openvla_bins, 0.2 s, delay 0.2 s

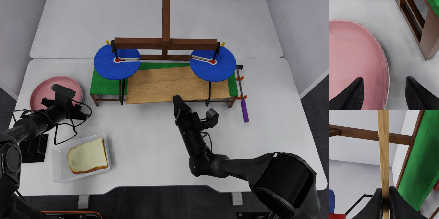R 43 -32 750, -30 -84 46, 15 44 89, 6. L -345 -20 876, 5 -25 97, 92 38 5, 42. Camera 849, 2 -45 -89

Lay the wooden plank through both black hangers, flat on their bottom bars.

128 126 124 128 117 133 0 128 128 128 128 128 128 108
